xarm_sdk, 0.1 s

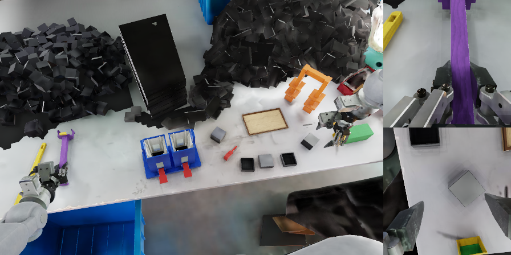R 391 -511 102, 4 13 -99, 99 -15 2, 72. L 614 417 18, 79 -15 -59, -19 -98 0, 18. Camera 119 69 941, 47 -15 -87, -30 -95 0
right.set_servo_cartesian([390.7, -510.6, 101.9, 178.7, -7.5, 81.8])
right.set_gripper_position(696)
left.set_servo_cartesian([613.6, 416.9, 17.8, -179.6, -53.5, -11.3])
left.set_gripper_position(172)

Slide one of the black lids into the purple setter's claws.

right.set_servo_cartesian([389.0, -475.6, 99.6, 178.1, -21.1, 79.9])
left.set_servo_cartesian([613.6, 416.8, 17.6, -179.7, -53.5, -11.2])
left.set_gripper_position(49)
